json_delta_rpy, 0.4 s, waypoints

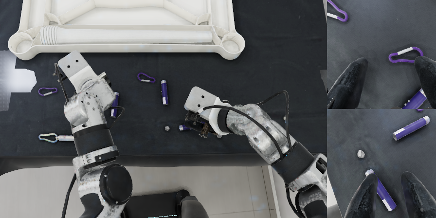R 306 -108 43, 30 54 -79, 87 -49 0, 26. L 399 126 32, 39 26 -89, 53 -85 -1, 57. Camera 149 -8 719, 26 -5 -96, -11 -99 3

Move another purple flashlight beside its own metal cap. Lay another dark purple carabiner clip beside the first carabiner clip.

{"right": {"position": {"x": 7.2, "y": 11.3, "z": 7.5}, "rotation": {"roll": 1.0, "pitch": -0.7, "yaw": -8.4}, "grip": 0.35}, "left": {"position": {"x": 6.6, "y": -13.5, "z": -9.5}, "rotation": {"roll": 0.5, "pitch": -0.9, "yaw": 3.4}, "grip": 0.74}}
